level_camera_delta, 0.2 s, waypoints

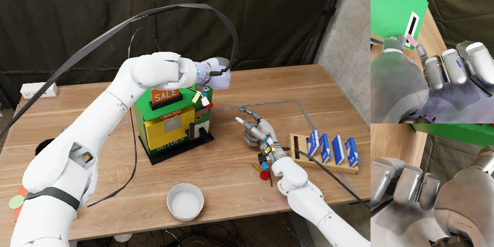R 188 760 651, -93 -7 37, -28 -52 -81, 95, tips -76 -106 229, -77 -221 229, -30 -142 132, -9 -145 129, 10 -152 121. L 72 621 666, -27 70 67, 90 -8 44, 27, tips -55 155 215, -54 190 216, -24 157 120, -4 160 116, 15 166 107. Camera 876, 0 77 64, 100 0 0

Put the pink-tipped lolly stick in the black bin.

L500501503500501500473t506511495i504488496
